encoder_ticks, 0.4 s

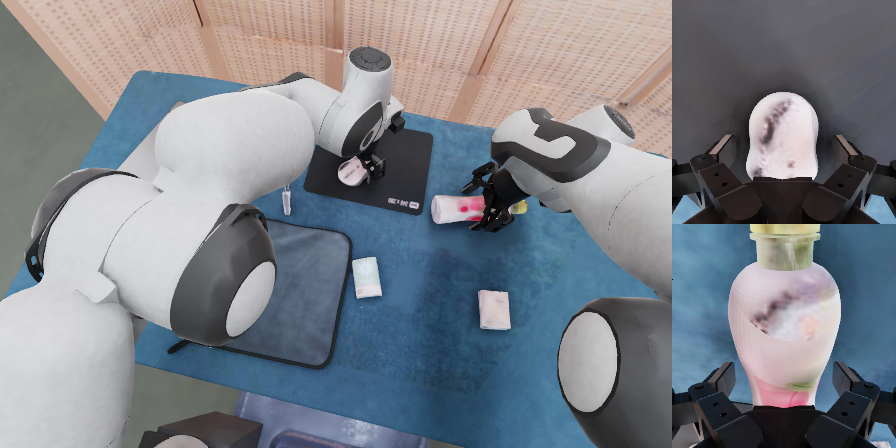R joints 0 43 -2 -96 30 127 7, 643 -204 30, -11 38 -92, -96 -27 1, 85. L joints -9 52 -7 -81 7 132 -26, 702 67 20, 0 0 -100, -60 -80 0, 85. Camera 228 12 786, 38 9 -92, 23 -97 0
2047,2535,2023,961,2389,3491,2127,85,1942,2641,1971,1130,2133,3553,1747,85

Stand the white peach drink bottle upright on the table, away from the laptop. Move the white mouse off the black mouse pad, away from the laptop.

2046,2534,2024,959,2391,3494,2130,45,1943,2641,1971,1130,2133,3554,1752,45
